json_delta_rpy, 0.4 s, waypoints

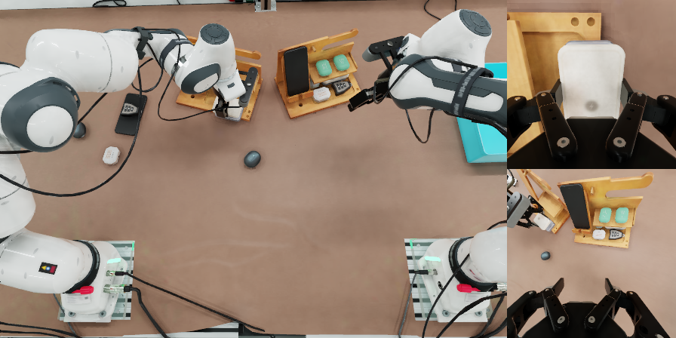R 416 -258 217, 8 32 -95, 41 -87 -26, 88. L 512 136 55, 0 2 -100, -96 28 0, 66. Camera -48 26 1045, 32 2 -95, -1 -100 -3

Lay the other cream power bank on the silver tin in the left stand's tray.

{"right": {"position": {"x": 0.1, "y": 0.0, "z": 0.0}}, "left": {"position": {"x": 3.2, "y": -5.1, "z": -17.3}, "rotation": {"roll": -0.2, "pitch": 0.0, "yaw": 0.1}, "grip": 0.30}}
